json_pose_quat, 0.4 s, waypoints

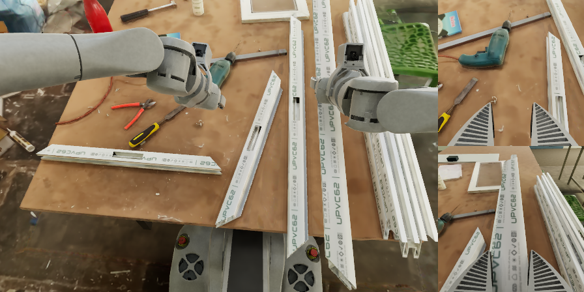R 717 -187 208, 75 -1 -66, -1 -100 -1, 59. L 652 123 180, 48 -6 -87, -14 -99 -1, 61. Camera 122 9 833, 51 10 -85, 10 -99 -6
{"right": {"position": [0.717, -0.187, 0.208], "rotation": [0.000, 0.911, -0.008, 0.413], "gripper": 0.059}, "left": {"position": [0.652, 0.123, 0.180], "rotation": [0.014, 0.965, -0.071, 0.251], "gripper": 0.061}}

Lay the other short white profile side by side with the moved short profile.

{"right": {"position": [0.717, -0.187, 0.207], "gripper": 0.018}, "left": {"position": [0.650, -0.007, 0.082], "rotation": [0.028, 0.958, -0.120, 0.259], "gripper": 0.062}}
